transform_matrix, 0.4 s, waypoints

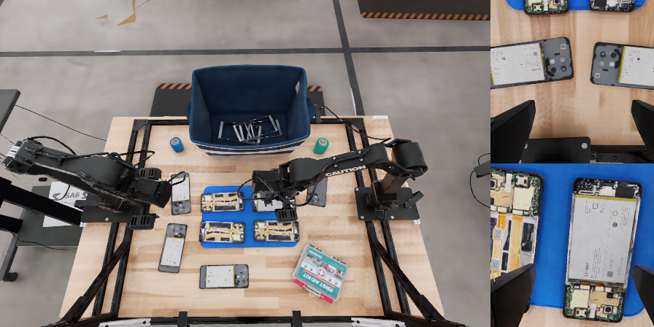R -7 -98 80, -2 16 -99, 99 12 0, 70. L -41 285 172, 0 -16 -99, -100 0 0, 69. Camera -254 8 928, 42 1 -91, 0 -100 -1
right matrix: -0.119 0.993 -0.024 -0.007 0.980 0.121 0.156 -0.098 0.158 -0.005 -0.987 0.080; gripper: 0.070
left matrix: 0.001 -1.000 -0.004 -0.041 -0.987 -0.001 -0.160 0.285 0.160 0.004 -0.987 0.172; gripper: 0.069

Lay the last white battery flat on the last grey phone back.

right matrix: -0.040 0.999 -0.012 0.012 0.987 0.041 0.157 -0.088 0.157 -0.005 -0.988 0.074
left matrix: 0.000 -1.000 -0.004 -0.042 -0.987 0.000 -0.159 0.285 0.159 0.004 -0.987 0.172
